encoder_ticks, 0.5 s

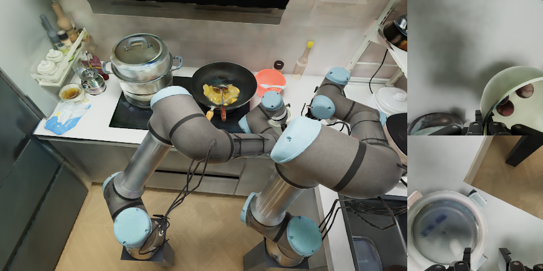R joints 60 -85 112 -117 -90 -52, 485 -405 147, 0 0 -100, -39 92 0, 35. L joints 32 -53 90 -159 -89 21, 538 -324 97, 30 -44 -85, 95 24 21, 5. Camera -162 49 1031, 55 1 -84, 4 -100 1
2734,1077,3326,718,1024,1452,35,2410,1450,3067,242,1035,2292,5

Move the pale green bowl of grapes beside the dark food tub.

2734,1077,3326,718,1024,1452,34,2412,1492,3065,203,1034,2293,0
